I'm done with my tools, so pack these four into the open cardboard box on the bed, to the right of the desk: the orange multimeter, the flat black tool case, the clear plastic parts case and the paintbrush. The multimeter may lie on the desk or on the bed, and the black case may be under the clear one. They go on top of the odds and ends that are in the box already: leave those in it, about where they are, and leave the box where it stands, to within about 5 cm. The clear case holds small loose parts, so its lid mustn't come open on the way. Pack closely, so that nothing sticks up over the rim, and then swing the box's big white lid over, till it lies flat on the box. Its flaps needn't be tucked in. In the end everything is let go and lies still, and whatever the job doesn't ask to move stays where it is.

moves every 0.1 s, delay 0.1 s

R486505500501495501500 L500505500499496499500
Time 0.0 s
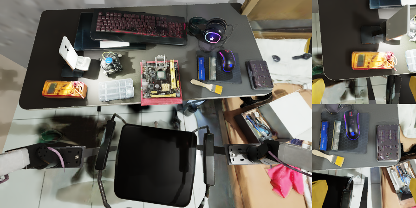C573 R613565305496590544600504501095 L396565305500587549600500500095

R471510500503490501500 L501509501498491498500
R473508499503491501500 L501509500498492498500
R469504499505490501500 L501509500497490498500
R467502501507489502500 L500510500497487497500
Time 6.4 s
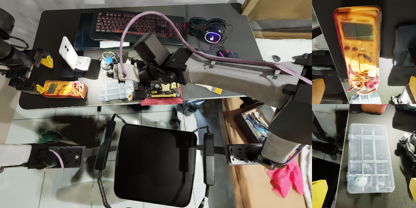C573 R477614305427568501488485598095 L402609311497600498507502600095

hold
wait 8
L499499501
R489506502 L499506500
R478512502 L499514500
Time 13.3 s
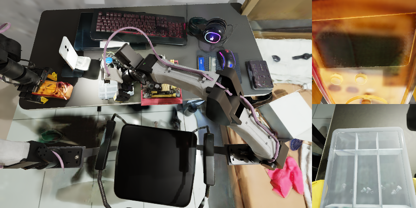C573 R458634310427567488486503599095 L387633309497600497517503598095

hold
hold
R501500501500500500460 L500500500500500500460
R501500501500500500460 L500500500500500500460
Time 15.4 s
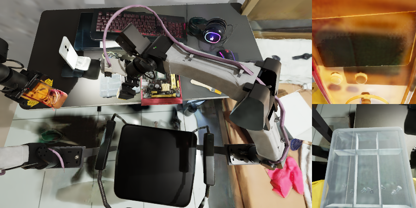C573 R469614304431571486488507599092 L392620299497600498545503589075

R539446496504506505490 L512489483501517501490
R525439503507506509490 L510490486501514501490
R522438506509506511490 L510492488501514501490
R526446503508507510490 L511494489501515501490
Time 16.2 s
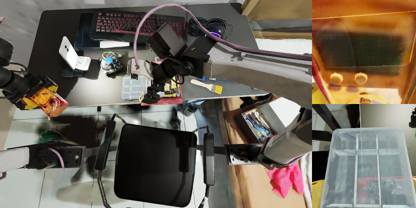C573 R492609299434574491498510599092 L399617293497600499567503574075

R537459500507508508490 L515496492501516501490
R528459502507507508490 L511496493501513501490
R527460504507507508490 L511496493501513501490
R529463504507507507490 L511496493502514501490
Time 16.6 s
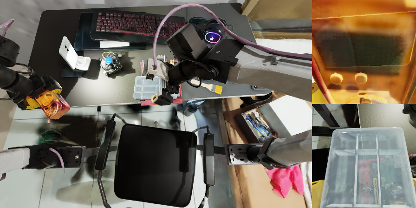C573 R504606297433574497505509600092 L403616291497600499577503563075

R538468501506508506490 L514496492502517501490
R530469502506507506490 L511496493502514500490
R530469503506507506490 L511496493501514500490
R532472503506507505490 L512497493501514500490
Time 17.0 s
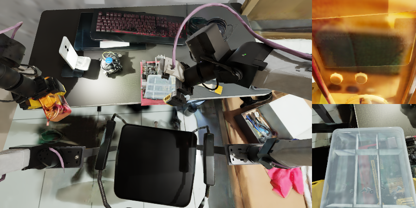C573 R514605296433574501511508599092 L407615290497600500585503552075

R540476501505507505490 L515496492502516500490
R532475503506506505490 L512496493502513500490
R531477502506505504490 L511496493502513500490
R532479501506504504490 L512497493501514500490
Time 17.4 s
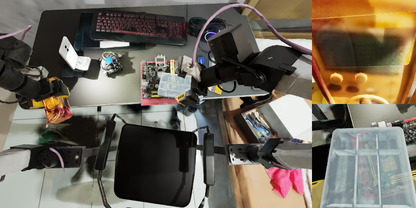C573 R527603297433574508520508598092 L411615288497600500592503539075

R540483499505505503490 L515497493501516500490
R533482499505504503490 L511497494502513500490
R531482498505503504490 L511496494502513500490
R532484498505502504490 L512496495502514500490
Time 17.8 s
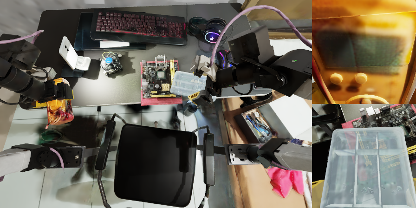C573 R539604298435575514528507596092 L415614286497600500597503525075

R539487496504503504490 L515496494502517500490
R531486498504502503490 L511496495502513500490
R529485496504501503490 L510496497503513500490
R530486496504501503490 L511495498503514500490
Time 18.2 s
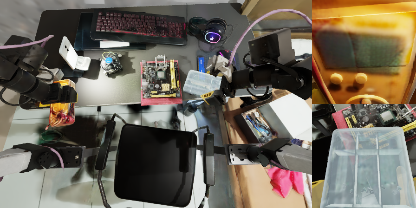C573 R551605298437575519535506593092 L419614285497600499599503511075

R538489494504502503490 L513495499503516500490
R530488495504501503490 L510495499503513500490
R528488494504500503490 L510495502503513499490
R529489494504500503490 L511495504503514499490
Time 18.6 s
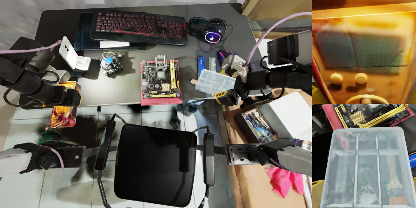C573 R563605298439576523542506591092 L422614283497600499600503498075

R537491493504501503490 L513495505503517499490
R528490493504500502490 L512495506503514499490
R526490492504499502490 L512496507503514499490
R527491491504499503490 L513496509503515499490
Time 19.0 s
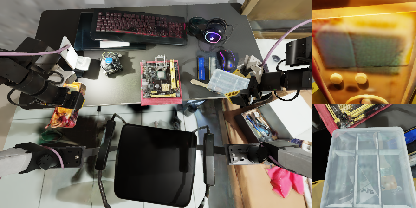C573 R575606299441576527548506588092 L425614283498600500599502483075

R536492492503501503490 L515496510503517499490
R527492492503500502490 L512496510504513499490
R524492490503498502490 L512496511504514499490
R525493490503498503490 L513496512504515498490
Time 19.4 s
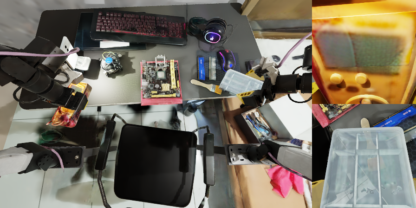C573 R587607298443576531554506584092 L427614283498600499596502471074

R534494491503501503490 L515497514504517498490
R524492493503500502490 L513497512504514498490
R522491493504499502490 L513497512504514498490
R524490493504499502490 L514496512504515498490
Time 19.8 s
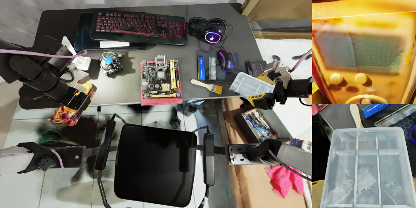C573 R599610296446577533559507581092 L430615285498600499591502458074

R534490493504502502490 L516497514505517498490
R526488495505500502490 L514497512505514498490
R524488494505499501490 L514497512505514498490
R525490492504500502490 L515496513504515498490
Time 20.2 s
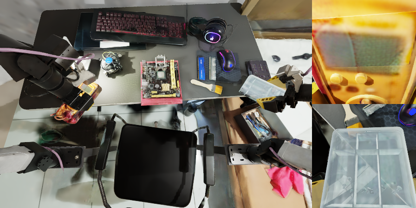C573 R611612294448577536563507578092 L433615286498600499583501445074

R532491490503502502490 L517496515504517498490
R524490492504501502490 L514497513504514498490
R523490491504501501490 L514497512504514498490
R525491490503501501490 L514497511504515498490
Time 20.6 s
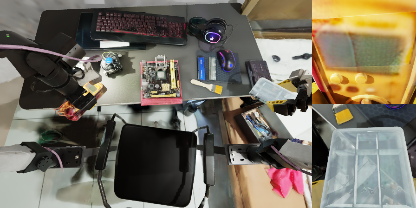C573 R622614291450577539567506574092 L436615288499600499575501434074

R532493488502503501490 L517497513504517498490
R525492490 L514497512504514498490
R524493489501501500490 L514497512504515498490
R526494487500502500490 L514496512504516498490
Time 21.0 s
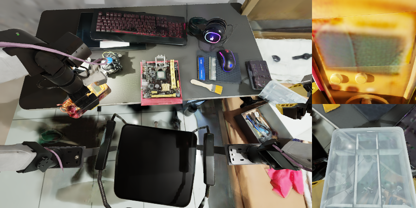C573 R633616289452577543571505570092 L439616289499600499565500424074

R532496485499504501490 L517496513504518498490
R525495486 L515496511504514497490
R523497487499502501490 L514497511504514497490
R524499486499502501490 L514498511504515498490
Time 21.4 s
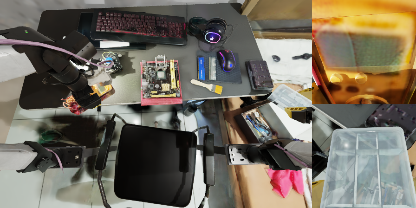C573 R644619285456577546575504566092 L441616291499600499553500415074

R529503485499504502490 L517498513504518498490
R523500487499504501490 L515498512504515498490
R521503488499503500490 L515498512503515497490
R523507489500504500490 L514499512503515497490
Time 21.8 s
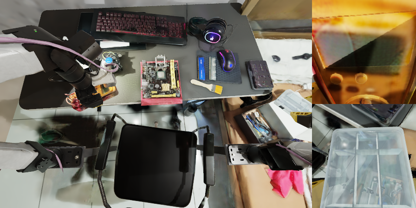C573 R653623281458578547579506561092 L444617293499600499541500409074

R529513489500505500490 L516500513503517497490
R524509490500504500490 L514500510503514497490
R522512491499504499490 L515501511503515497490
R521514492500504499490 L515501512504516497490
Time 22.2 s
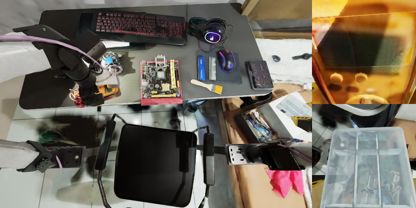C573 R661631277461578549583506556092 L446618295499600499528499404074

R523522490499506499490 L517503514504518497490
R518516491499505500490 L515501512504515497490
R518517492499505499490 L514502513504515497490
R518520493500505499490 L514502514504516497490
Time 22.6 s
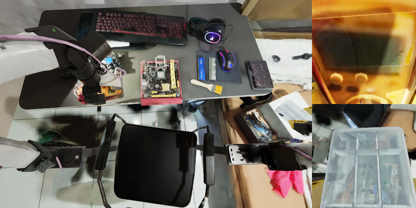C573 R667640274464579550585506552092 L448620297500600499514499401074

R519527492499507500490 L515504515503517497490
R516520493499506501490 L514503513503515497490
R517520493499507500490 L514502512503514497490
R519521494499507500490 L514502512504515497490
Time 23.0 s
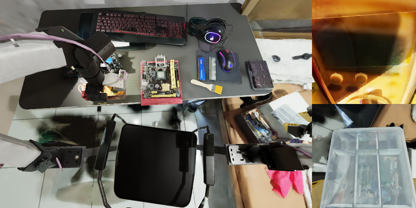C573 R671650272467579551588506547092 L450622300500600498500498400074

R521527492499508500490 L515503513504516497490
R517521493499506501490 L513502511503513497490
R514522495499505500490 L512502510503512497490
R513522497500504500490 L511501510503511497490
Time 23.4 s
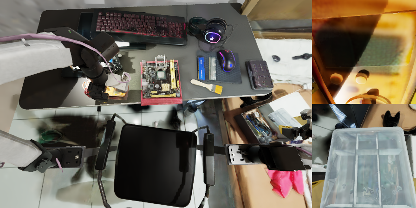C573 R675661270471580552591506542092 L452625302500600498487498401074

R512524497500504500490 L511501509503510497490
R509517497500504501490 L511500508503508497490
R507513498500503501490 L510501507503506497490
R507509500 L509501507503505497490
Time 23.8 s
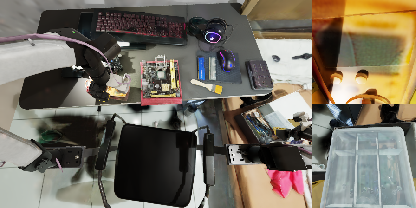C573 R677670268473580553592505539092 L453626303500600498480498402074

R506509500 L509502506503505497490
R503508500500502503490 L508502506503505497490
R502505499500502503490 L507502505503504498490
R502502499500502503490 L506503504502503498490
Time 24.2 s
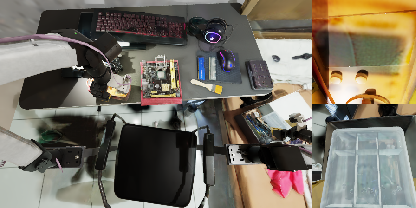C573 R678676269474581553592504539092 L453627304501600499476499403074

R502501499500502503490 L506503503502503498490
R502501500500502503490 L505504502502503498490
R501502500500501503490 L505503502502503498490
R501500500500501503490 L504503501501503499490
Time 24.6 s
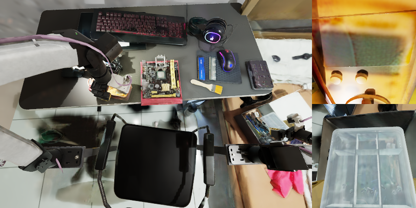C573 R679679268475581553592504538092 L454627305502600500474500403074

R500496500500501503490 L503503499
R501494500500501503490 L503503499
R500492500500501503490 L503502499
R500492500500501503490 L503502499
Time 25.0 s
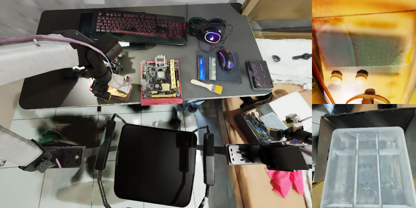C573 R679680268475581553592503538092 L454628305502600500473500404074

R499492500500501504490 L503502499
R499492500500501504490 L502502499
R498493500500501503490
R497495499500501503490
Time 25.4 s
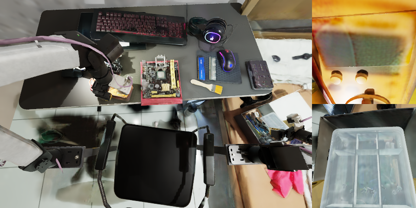C573 R679679268474581553592504538092 L455628305502600500472501404074

R497496500
R499496500
R501497501
R502497501
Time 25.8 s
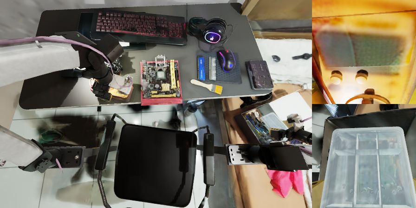C573 R678679268472580553592507537092 L455628305502600500472501404074

R503498501
R503498501
R502498501
R502498501
R503498501
R502498501
R502499501
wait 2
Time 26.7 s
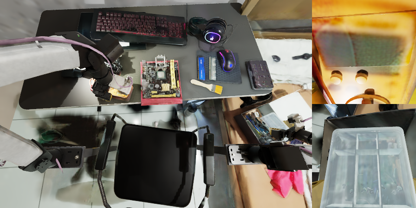C573 R678678268473580553593507537092 L455628305502600500472501404074

hold
R494510507501500503490 L500502500
R487521513502501507490 L500503500
R480532518503501511490 L500505500
R473542522503501515490 L500506501
R472543519503501514490 L501506501
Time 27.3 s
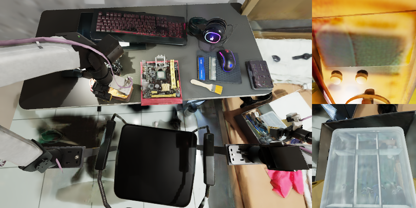C573 R677682271470578555593509537092 L455629304502600500472501404074

R476539515502501512490 L501507502
R485534510501502508490 L501507502
R491532507501501505490 L501507502
R491527505501501504490 L501506501
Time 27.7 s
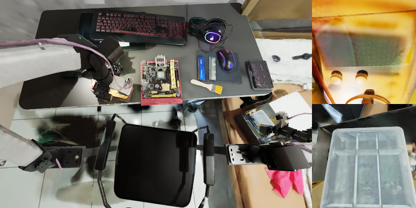C573 R672691275464574557592517536092 L455630304502600500472501404074

R489525503500500504490 L500505501
R488523503500500504490 L500505501
R488520502500500504490 L500504501
R488520502500500504490 L501504501
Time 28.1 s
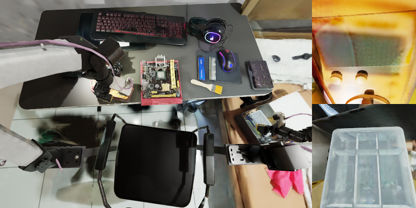C573 R673696276464574558592517535092 L455631304502600500472501404074

R487520501500499504490 L501504501
R488519501500499504490 L500504501
R487519501499499504490 L500505501
R486519501499499504490 L500505501
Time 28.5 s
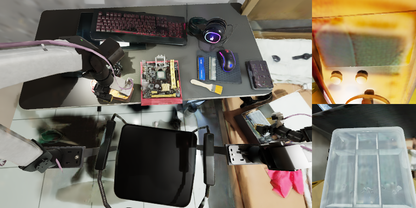C573 R674699277465573558592516535092 L455632305502600501472501404074

R486518501499499504490 L500504501
R486517500499499504490 L500503501
R486515500499500505490 L500502501
R486513500499500505490 L500502501
